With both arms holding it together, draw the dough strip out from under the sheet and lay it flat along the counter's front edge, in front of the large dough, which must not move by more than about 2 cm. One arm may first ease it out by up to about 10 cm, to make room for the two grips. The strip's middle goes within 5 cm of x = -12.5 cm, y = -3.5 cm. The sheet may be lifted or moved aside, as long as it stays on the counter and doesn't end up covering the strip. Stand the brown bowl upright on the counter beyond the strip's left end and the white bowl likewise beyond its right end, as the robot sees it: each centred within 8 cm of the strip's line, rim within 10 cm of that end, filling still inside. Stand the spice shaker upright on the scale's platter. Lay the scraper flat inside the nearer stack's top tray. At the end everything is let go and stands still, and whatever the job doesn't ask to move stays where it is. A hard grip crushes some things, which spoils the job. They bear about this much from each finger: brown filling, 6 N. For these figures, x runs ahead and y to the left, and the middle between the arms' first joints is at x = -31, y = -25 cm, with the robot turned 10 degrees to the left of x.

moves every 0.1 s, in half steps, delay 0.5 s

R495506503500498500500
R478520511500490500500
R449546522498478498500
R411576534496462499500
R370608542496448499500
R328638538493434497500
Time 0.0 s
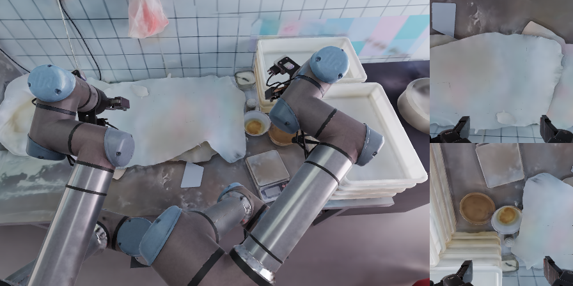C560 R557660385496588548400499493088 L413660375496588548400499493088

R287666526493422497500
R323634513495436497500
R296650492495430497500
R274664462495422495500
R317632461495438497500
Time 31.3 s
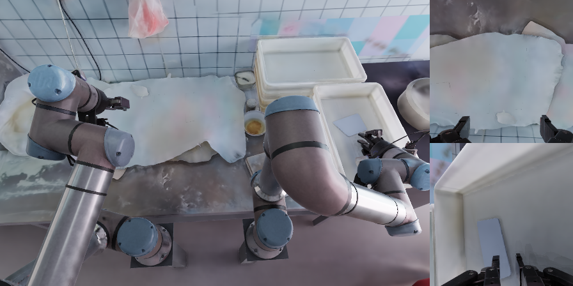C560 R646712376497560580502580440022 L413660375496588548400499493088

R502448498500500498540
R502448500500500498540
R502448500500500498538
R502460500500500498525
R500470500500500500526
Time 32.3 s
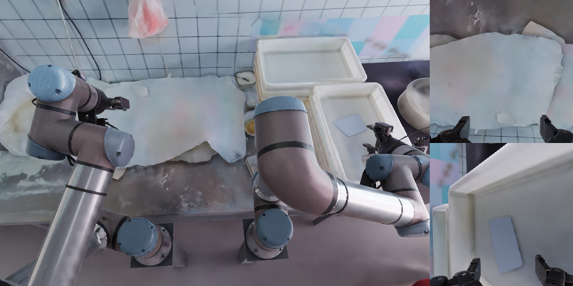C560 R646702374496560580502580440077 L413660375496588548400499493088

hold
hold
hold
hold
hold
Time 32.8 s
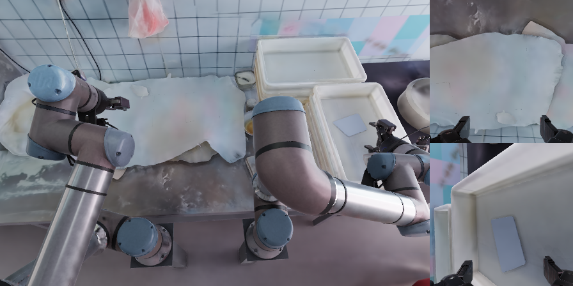C560 R646700374496560580502580440088 L413660375496588548400499493088

R489496504498498498500
R457484519489496496500
R407464537480492492500
R352444554469490488500
R300424558460488482500
R262408552456492472500
R305426535467494476500
R293420517469498469500
R291416497475502466500
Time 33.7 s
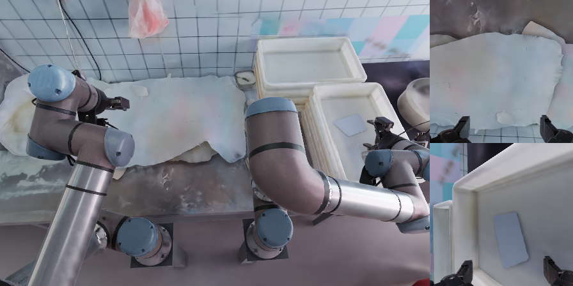C560 R642698375496563577505578437088 L413660375496588548400499493088

R284408480478506462500
R291408464486510460500
R320418455493510463500
R363436458496510472500
R412458467500506482500
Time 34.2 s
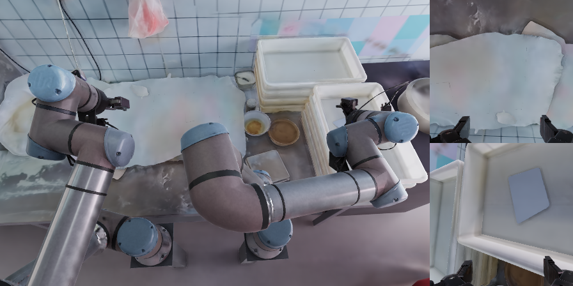C560 R612686382502577564516563424088 L413660375496588548400499493088

R449476480500504490500
R473490489
R487498495
R493502497
R496504499
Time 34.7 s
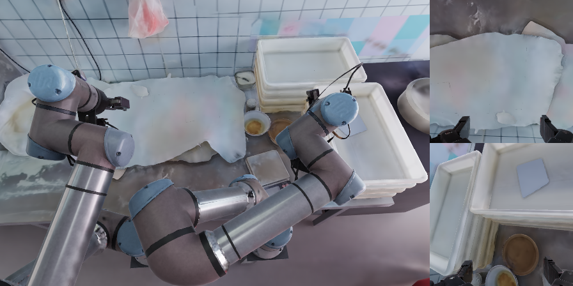C560 R583673378519580557524553418088 L413660375496588548400499493088

R498504498
hold
hold
hold
hold
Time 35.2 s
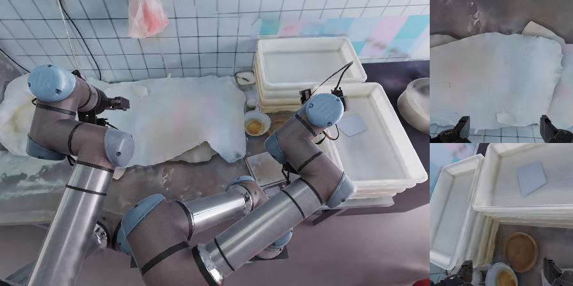C560 R579670376523579557525552418088 L413660375496588548400499493088

R498502502
R491508508500500502500
R477520517499500506500
R460536526498500511500
R442554536497500515500
R419570545493500518500
R398586551492500520500
R374600552490500522500
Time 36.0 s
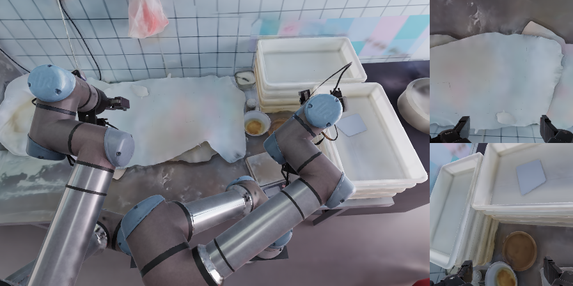C560 R578671376522579557524552418088 L413660375496588548400499493088

R351612550490502522500
R329622542490502522500
R310628530490502520500
R293634515489504518500
R281636495489504516500
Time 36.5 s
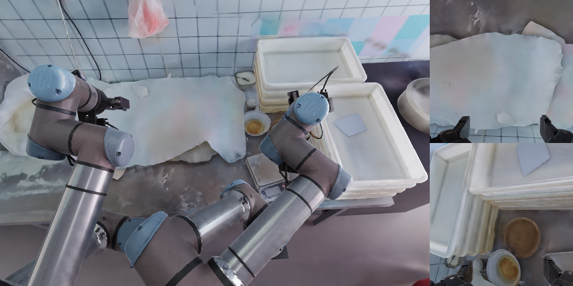C560 R568680382516582555520552417088 L413660375496588548400499493088

R274636474491504514500
R327604471494504509500
R327602453496504509500
R330600436498504509500
R322604417498504509500
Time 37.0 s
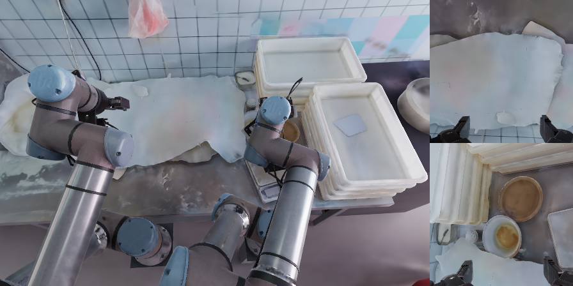C560 R543698388507586550514549414088 L413660375496588548400499493088

R323606399500502508500
R332600385502502508500
R349592379504502507500
R370582379505502507500
R391570385505502507500
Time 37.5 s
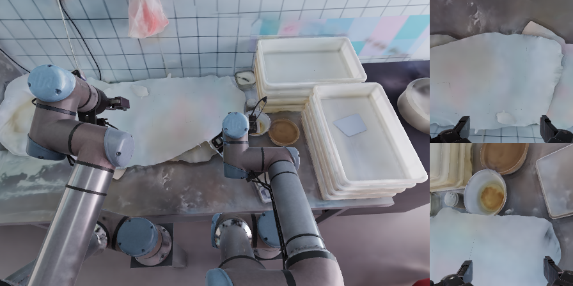C560 R514715383503588547509547412088 L413660375496588548400499493088

R414558397505502505500
R434544415505502505500
R455532438
R472520461
R485512476
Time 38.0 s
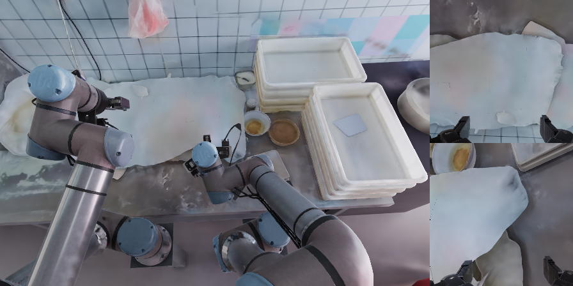C560 R490730366500588547506547412088 L413660375496588548400499493088

R491506487
R497502495
hold
hold
hold
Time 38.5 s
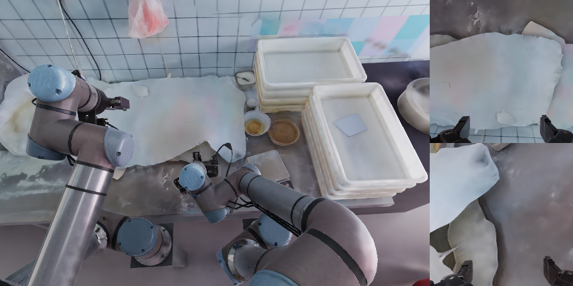C560 R480736355498587549504549413088 L413660375496588548400499493088

hold
R498508509
R499516516
R499524525
R500528529502500500500
R498530531
R498532533
R498532533
